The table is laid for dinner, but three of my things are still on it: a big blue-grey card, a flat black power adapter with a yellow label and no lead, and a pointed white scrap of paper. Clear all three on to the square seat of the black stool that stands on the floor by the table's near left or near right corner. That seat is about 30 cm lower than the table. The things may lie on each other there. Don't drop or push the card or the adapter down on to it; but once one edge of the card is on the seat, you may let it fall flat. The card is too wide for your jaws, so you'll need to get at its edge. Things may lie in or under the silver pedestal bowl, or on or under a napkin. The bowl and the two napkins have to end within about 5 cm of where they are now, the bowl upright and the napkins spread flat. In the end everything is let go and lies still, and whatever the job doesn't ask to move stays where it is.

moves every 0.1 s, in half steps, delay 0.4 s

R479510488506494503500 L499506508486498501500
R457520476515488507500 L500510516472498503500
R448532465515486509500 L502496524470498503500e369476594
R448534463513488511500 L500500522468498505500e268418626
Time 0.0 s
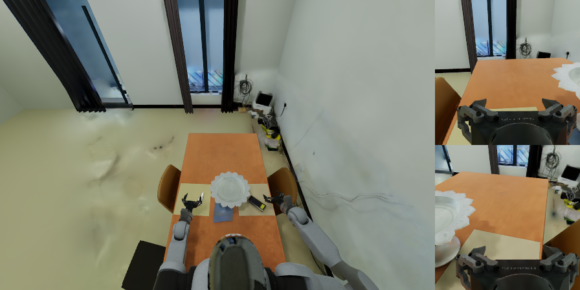C545 R593780400477555580596500527103e646728256 L455784401514528595599499485102e435774242

R448534465515488511500 L498514516463500510500e256372655
R448534465515488509500 L495522515459500510500e314362666
R450534465513488509500 L484526516455498513500e366362664
R448532467515486511500 L478522518457496512500e415370653
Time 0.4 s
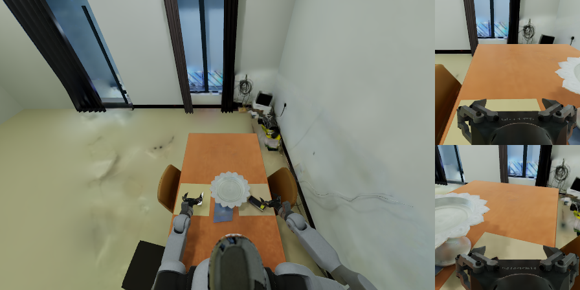C545 R583784395467544584593502536103e645729252 L456785405512546588599496488102e421769256

R451534469515488511500 L480514522465496512500e453390627
R452536467513488509500 L486508524471498509500
R450532467515488509500 L492510519475498507500
R453530469515488511500 L488506519481496506500
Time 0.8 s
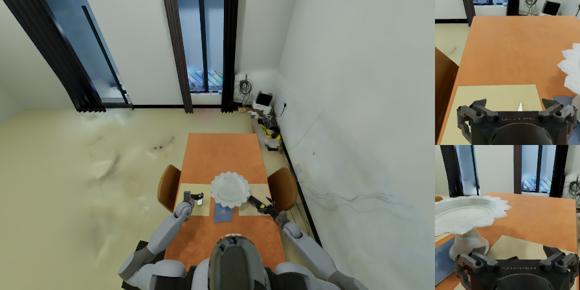C545 R574788389457533584590502544103e642733249 L457789407511567574599496489102e394750280

R455530470513488509500 L491508513484498504500
R466526477511492507500 L493504509490498503500e497452534
R472518483511494507500 L493502507492498503500
R485512491506496503500 L494502505
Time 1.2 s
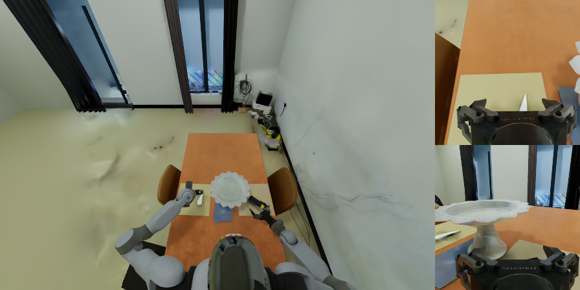C545 R563794383448520583585502553103e638740246 L456791410507581558600498491102e388732301

R487510493504496502500 L498502502
R485504493506496503500 L500502500e493464513
R483508490504496504500 L500502500498500500500e491456515
R487508493504498502500 L494498503
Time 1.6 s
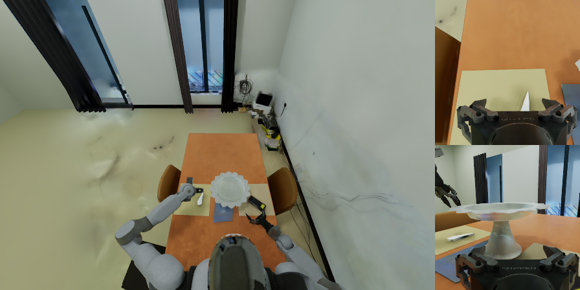C545 R556799378441511580581501559103e633747245 L454791412504585552600499493102e388724309

R487504495504498504500
R487506493504496504500
R487506493 L500500500498500500500e493456515
R491504495504498502500 Le494450517
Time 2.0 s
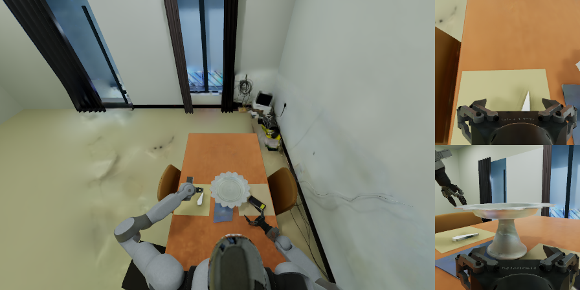C545 R553800377439507579579500561103e631749245 L455792412504586551600500493102e388720310

R494500499 L494498503
Re491508495 L498504498
hold
hold
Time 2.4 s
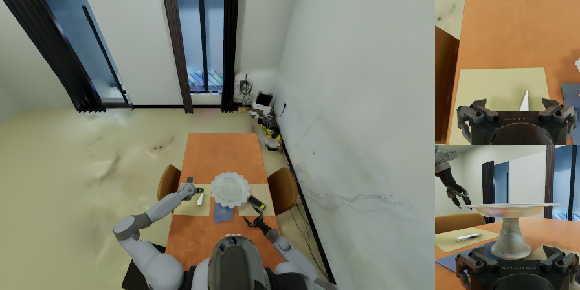C545 R551801375438504578578500563103e629751245 L455791412504586551600500492102e387717311

hold
hold
hold
hold
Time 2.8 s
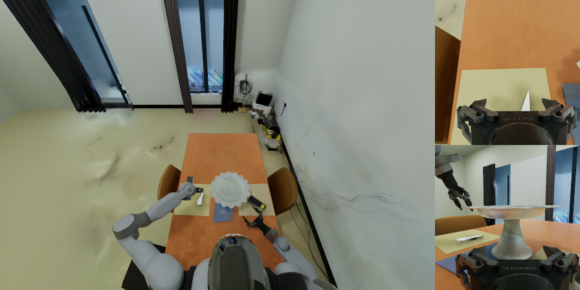C545 R550801375437503578578500563103e628752245 L455792412504586550600500493102e387715312

hold
hold
R482500522
R464502546
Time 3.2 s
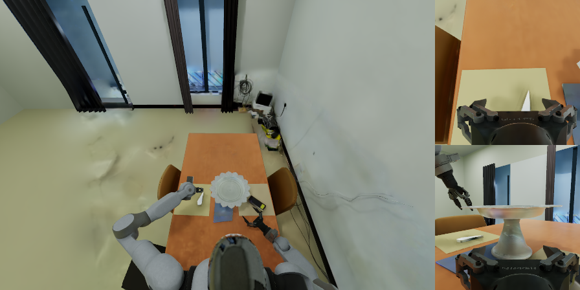C545 R550801375437503578578500563103e628752245 L455792412504586550600500493102e387714312

R456496559
R458498559
R456498557
R456498557
R456498559
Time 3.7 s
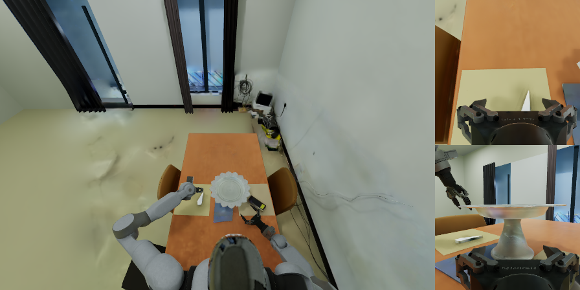C545 R546802381437503578578500563103e625756249 L455792412504586550600500493102e387714312

R458500559
R458500559
R456500559
R458500557
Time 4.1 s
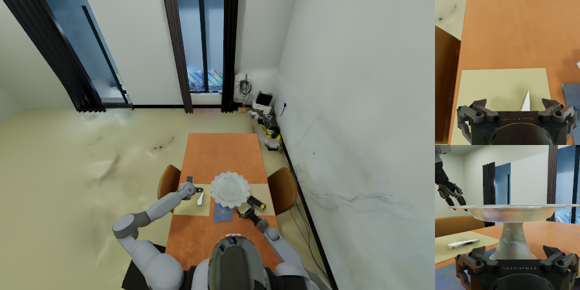C545 R536802393437503578578500563103e617764259 L455792412504586550600500493102e387714312

R459500552
R475500533
R479500528
R479504530
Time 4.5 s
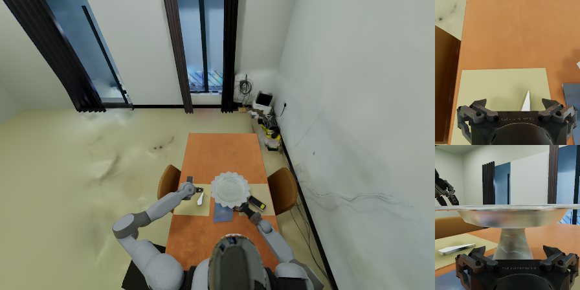C545 R528802403437503578578500563103e610768267 L455792412504586550600500493102e387714312

R479500528
R491500515500500500460
R498500504498500500460
R500500500498500500460
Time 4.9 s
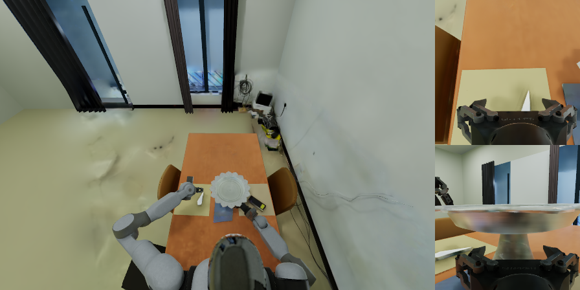C545 R521802411437503578578500563103e605770274 L455792412504586550600500493102e387714312

R500498500500500500460
R500498500502500500460
R500498500502500500460
R500498500500500500460
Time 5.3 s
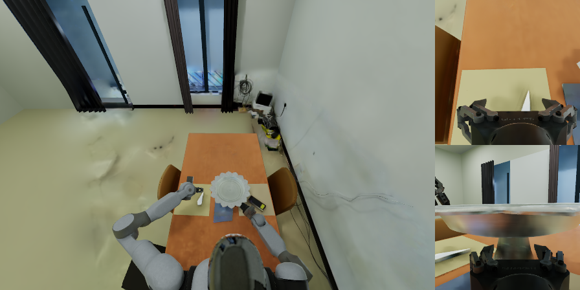C545 R520803413437504578578500563070e603771276 L455792412504586550600500493102e387714312

R504484502
R506472503
R511462505
R511460507
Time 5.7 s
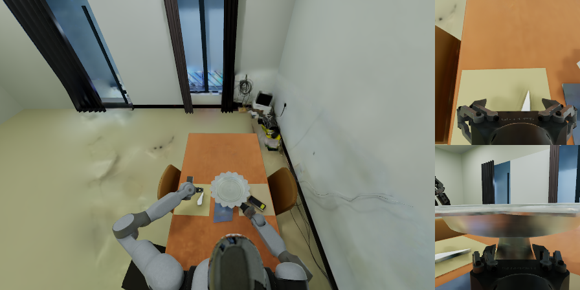C545 R520802413437504578578500563067e603771276 L455792412504586550600500493102e387714312

R509472505
R504486504
R502494504
R502494504
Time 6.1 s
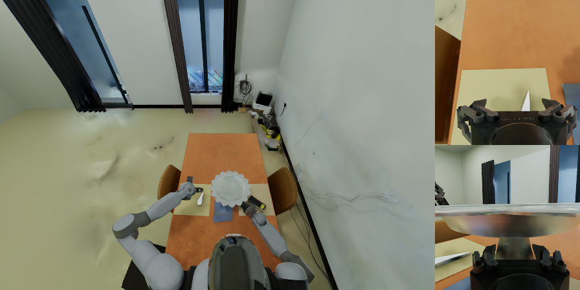C545 R521798413437504578578501563067e605770276 L455792412504586550600500493102e387714312

R502494502
R502494502
R502496502
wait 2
R525492513500504500490 L523512510496500500500
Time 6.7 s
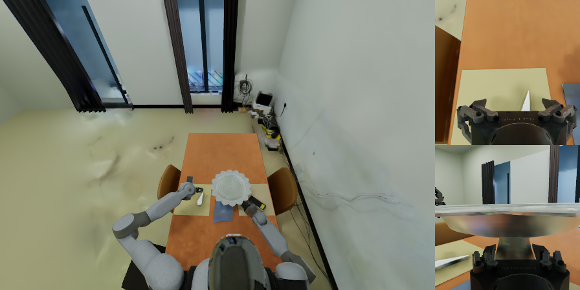C545 R522796414437504578578500563067e606769276 L455792412504586550600500493102e387714313

R549484525500508500490 L546524519
R564482532502510500490 L559528522494502501500
R562484532502510500490 L551530523492500501500e546494554
R561492530500510500490 L551528525494498501500e548486555
R564494532500510500490 L549526527494498503500
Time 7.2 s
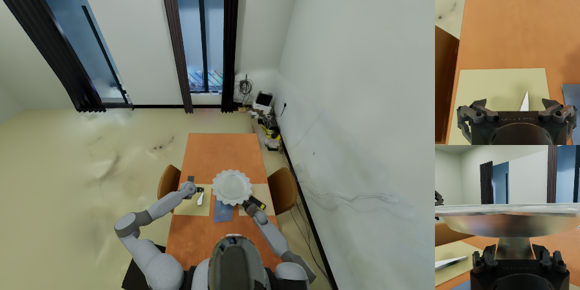C545 R525795415439504579579501561067e606769276 L458793413504587549600499493102e390715315

R564498532500510498490 L553530523494500503500
R564498532500510498490 L551528525494500501500
R561500530500510500490 L549530523494500501500e557492542
R559502528500510500490 L549530523494500503500e559486544
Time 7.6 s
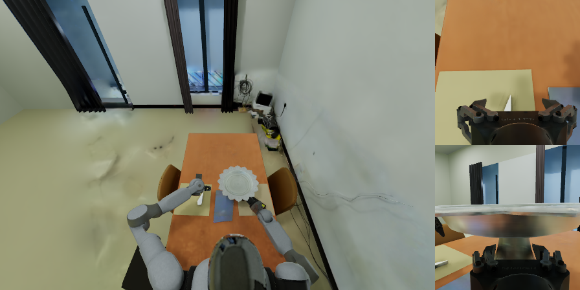C545 R539793422445503584584501555067e609767276 L471800418504590544600499493102e401716327

R555500525502508500490 L549528525494500503500
R551496525502506500490 L551528525494498501500
R544498522502506500490 L549532523494498501500
R540498520502506500490 L552534519492500501500e571494531
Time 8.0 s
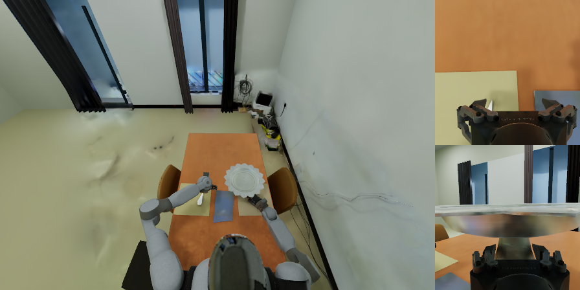C545 R550793428451504587587501549067e610766278 L482805422504591541600499492102e411716334

R532498517502506500490 L552536513492498503500e573490531
R530496515 L548528517496498502500
R521494510 L545528511496500500500
R517496508500502500490 L537528506494500503500
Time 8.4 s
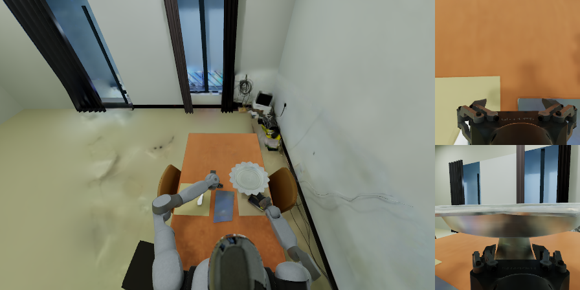C545 R560793432455504589589500545067e611765280 L493811427504593537600498492102e425717341

R511496505 L530524503e553496511
R506498503 L516514502e531486509
R506500501 L509510505498500502500
R504500502 L513510505
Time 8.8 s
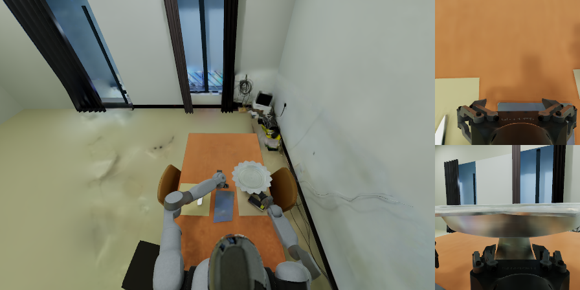C545 R565793435457504590590500543067e611765281 L504816429504594533600499492102e438717345

L522510500
L514512499498500500500
R502500502 L512512499e523490506
L512510499498500500500e525488506
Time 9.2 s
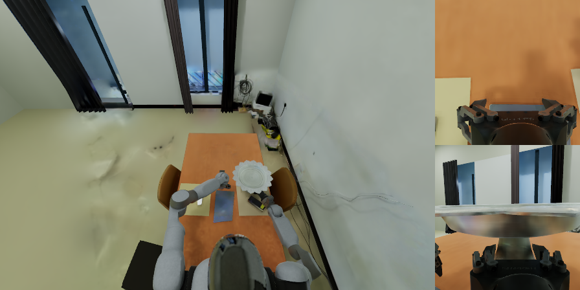C545 R566792435458504590591500542067e612765281 L508820430503595531600499493102e446716347

L510504503
R502500500 L510504503
L508506499
L504504498
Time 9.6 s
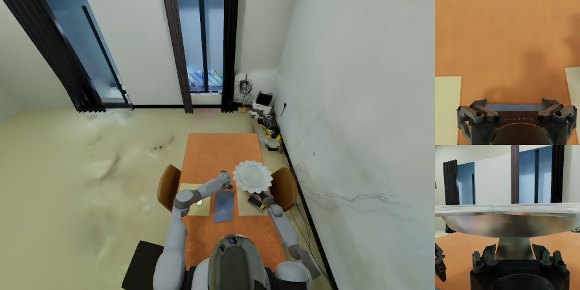C545 R566792435458504590591500542067e612765281 L512822429503595530600499493102e450716347

L500504496
L502502496
L502502496
L502502496
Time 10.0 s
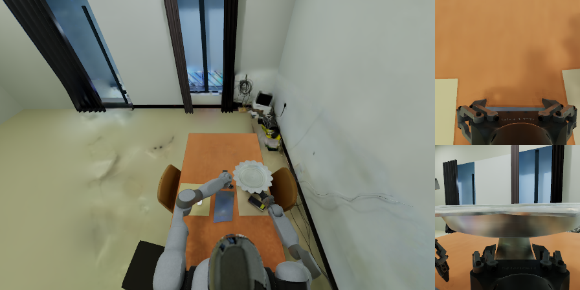C545 R566792435458504590591500542067e612765281 L513822430503595530600499493102e453715348

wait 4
L500510500
L502516500498500500500
L502518500
L502514504
L500510502
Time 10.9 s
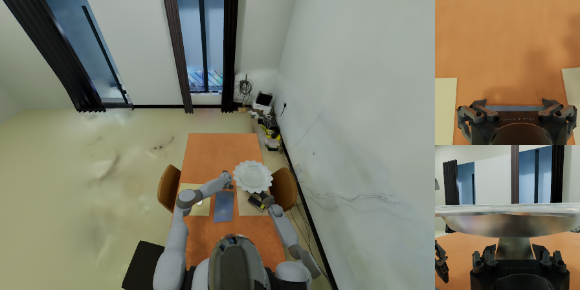C545 R566792435457504590591500543067e612765281 L513823430503595530600499493102e453716348

L500508500
L500506502e506490503
L500508502e508490503
L500500500
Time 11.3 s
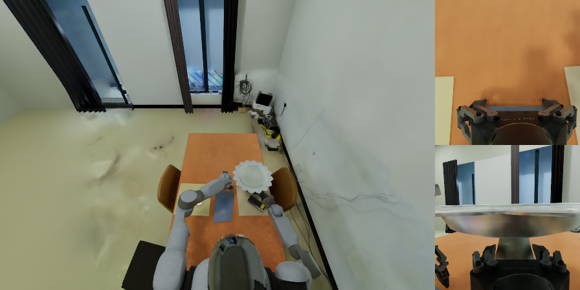C545 R566792435457504590591500543067e612765281 L514826430503596529600499493102e455717347

L500500500
hold
hold
hold
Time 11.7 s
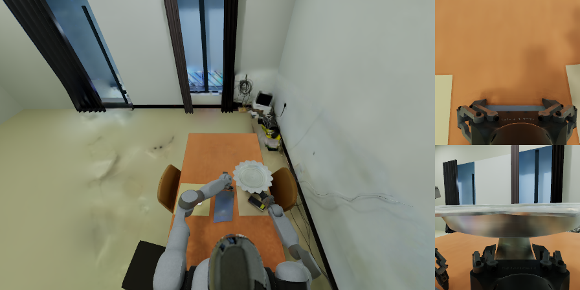C545 R566792435457504590591500543067e612765281 L514827429503596529600499493102e455717347

L502500496
L501500492
L501500494
hold
hold
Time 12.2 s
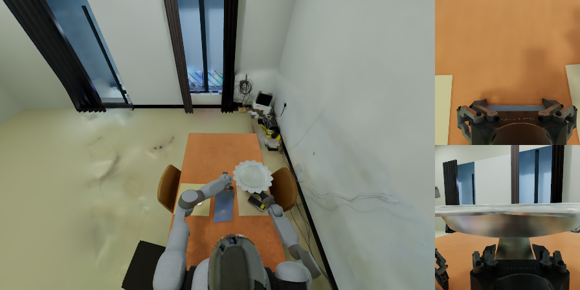C545 R566792435457504590591500543067e612765281 L514827429503596529600499493102e455716348

hold
L501498492498502500500
L502498484498504500500
L504500478500506500500
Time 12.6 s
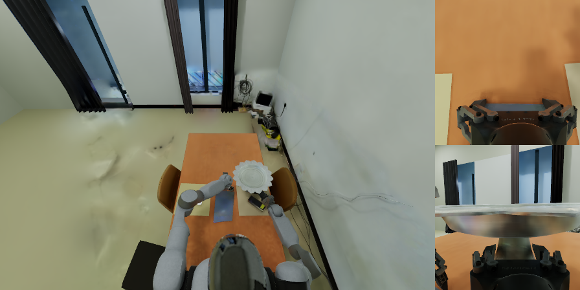C545 R566792435457504590591500543067e612765281 L514827428503596530600499493102e454716348

L505500473500506498500
L507498471500508500500
L507498471500508500500
L507500471500508500500
L505500471502506500500
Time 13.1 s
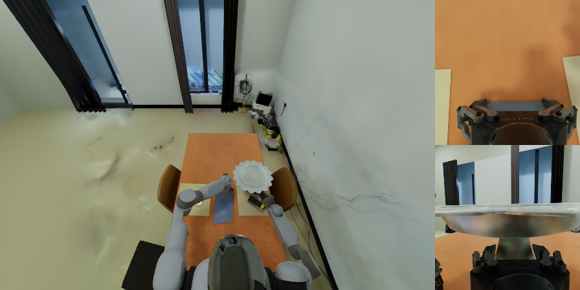C545 R566792435457504590591500543067e612765281 L514827424504596528599499490102e451715348

L505498471500506500500
L507500469498508500500e488484503
L505500469498508500500e490484503
L503500470498508500500
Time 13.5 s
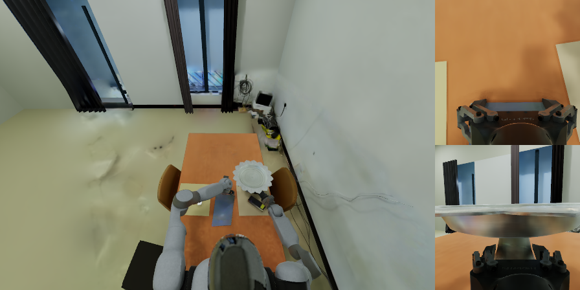C545 R566792435457504590591500543067e612765281 L515827419505596528599499486102e448714348

L503500472498508500500
L503498472498508500500
L503498470498506500500
L501500470498506500500
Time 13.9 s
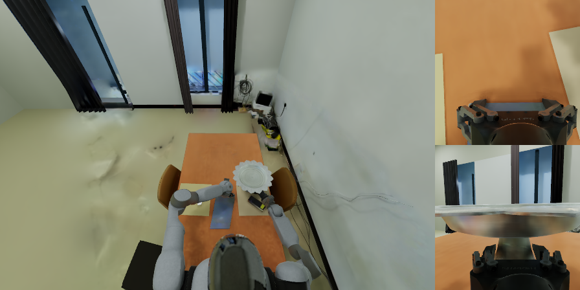C545 R566792435457504590591500543067e612765281 L516827413506596527598499481102e445712348

L503500470498508500500
L501500472498508500500
L501500472498508500500
L499500472498506500500e494482503
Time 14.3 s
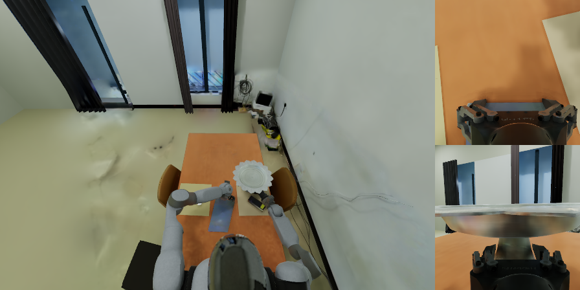C545 R566792435457504590591500543067e612765281 L516827407507596525597499476102e442712348

L501500470498506500500e494480503
L501500468498508500500
L501500470498508500500
L499500470498508500500
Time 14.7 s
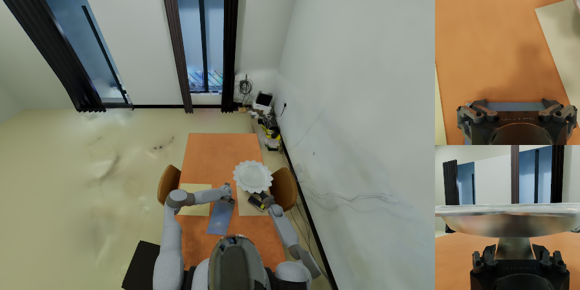C545 R566792435457504590591500543067e612765281 L516827402508597524596499472102e439711347

L499500470498508500500
L499500470498506500500
L499500470498506500500
L497500470498508502500e498482502
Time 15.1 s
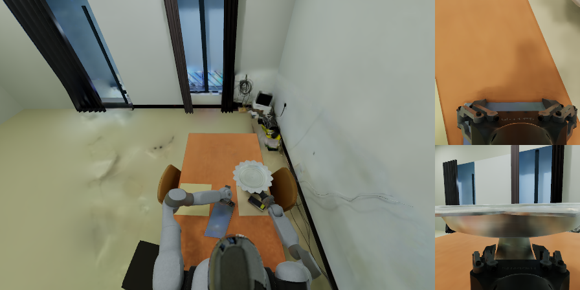C545 R566792435457504590591500543067e612765281 L516827396509597522594499467102e438708347

L497500470498508502500e498478504
L497500468498508500500
L499500468498506500500
L495500472498506500500
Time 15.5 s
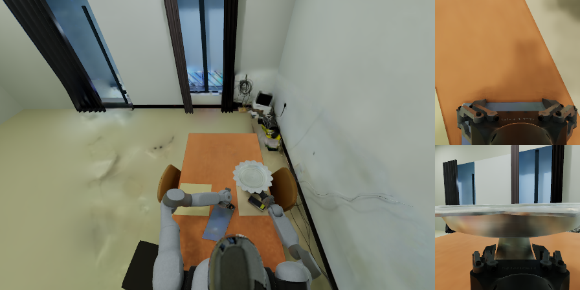C545 R566792435457504590591500543067e612765281 L515827390509597520593499463102e436707347

L497500474498506500500
L496500478498506500500
L498500480e502480504
L497500488e507478505
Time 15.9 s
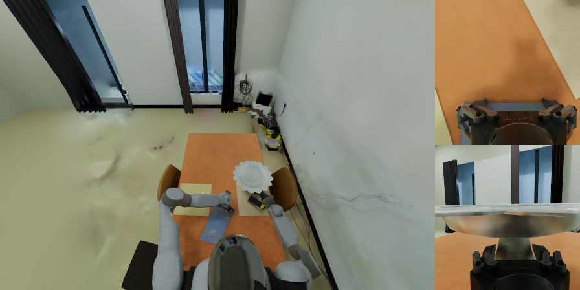C545 R566792435457504590591500543067e612765281 L515827384510598518591499458102e435704347

L499500488500504502500
L499500488
L498500484500504500500
L497500486498504500500
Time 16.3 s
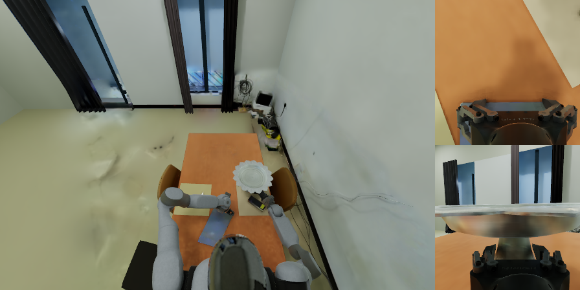C545 R566792435457504590591500543067e612765281 L514827380510598517590499456102e434702347

L497500492
hold
Le504490502
Le504490502
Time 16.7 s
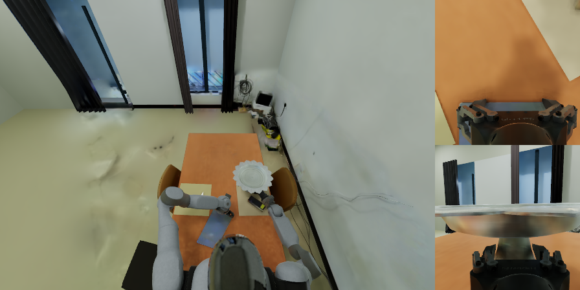C545 R566792435457504590591500543067e612765281 L513827377510598516588499453102e434701348

hold
hold
hold
L497500492
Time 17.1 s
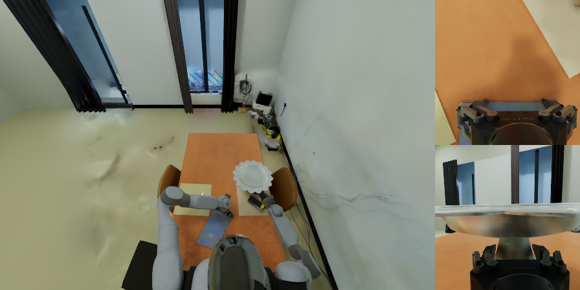C545 R566792435457504590591500543067e612765281 L513827377510598516588499453102e434700348

L494498484
L487498473500504500500
L483500468
L483500468500504500500
L483500468500506500500
